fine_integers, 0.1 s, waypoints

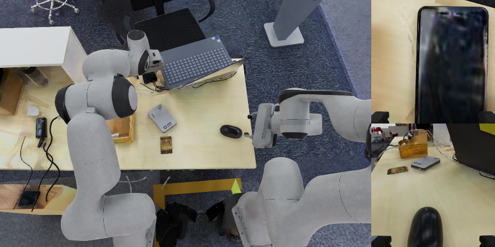R 342 -269 88, 28 78 -56, 94 -35 0, 76. L 685 187 32, 1 2 -100, 21 -98 -2, 77. Camera -45 35 1057, 40 -3 -92, -8 -100 0
34168,-26897,8804,-19578,-13628,-10293,7646,68526,18682,3167,-31087,-3224,-110,7694

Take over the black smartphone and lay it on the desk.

34224,-26916,8834,-19611,-13651,-10236,7800,68782,17462,3447,-31303,-2981,-44,7800
